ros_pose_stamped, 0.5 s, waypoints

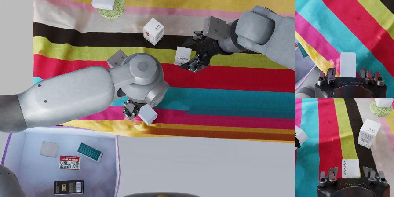R 532 -51 25, 10 50 -86, 98 -19 1, 65. L 382 63 28, 0 0 -100, 68 -73 0, 61. Camera 100 48 1222, 25 0 -97, 0 -100 0
right_pose: {position: {x: 0.5318, y: -0.0515, z: 0.0249}, orientation: {x: -0.744, y: -0.612, z: -0.208, w: 0.167}}
right_gripper: {position: 0.0648}
left_pose: {position: {x: 0.3822, y: 0.0627, z: 0.0279}, orientation: {x: -0.931, y: -0.366, z: -0.001, w: 0.001}}
left_gripper: {position: 0.0608}

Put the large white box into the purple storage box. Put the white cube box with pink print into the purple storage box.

right_pose: {position: {x: 0.5320, y: -0.0501, z: 0.0225}, orientation: {x: -0.742, y: -0.615, z: -0.207, w: 0.169}}
right_gripper: {position: 0.0000}
left_pose: {position: {x: 0.3825, y: 0.0632, z: 0.0258}, orientation: {x: -0.931, y: -0.366, z: 0.001, w: 0.001}}
left_gripper: {position: 0.0000}
